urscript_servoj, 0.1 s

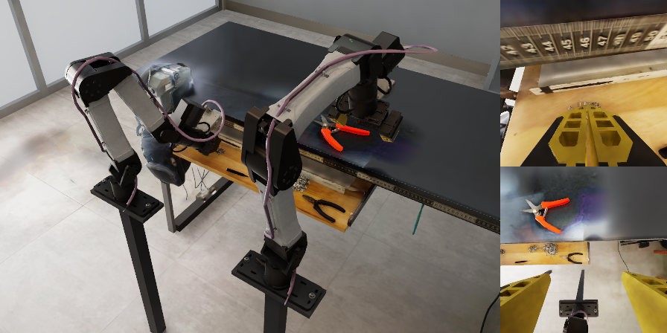R joints -13 77 96 -84 -6 -12, 272 -297 293, 43 0 -90, 0 -100 0, 94. L joints -19 80 15 27 -9 -7, 309 171 34, 79 -11 -60, -13 -99 0, 0. Camera -572 -565 872, 64 44 -63, 57 -82 0
servoj([-0.2284, 1.3484, 1.6806, -1.4650, -0.1002, -0.2070]) # right
rq_move(0) # right
servoj([-0.3324, 1.3898, 0.2577, 0.4737, -0.1583, -0.1233]) # left
rq_move(255) # left

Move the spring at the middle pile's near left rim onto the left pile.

servoj([-0.3368, 1.4133, 0.2507, 0.4918, -0.1770, -0.1338]) # left
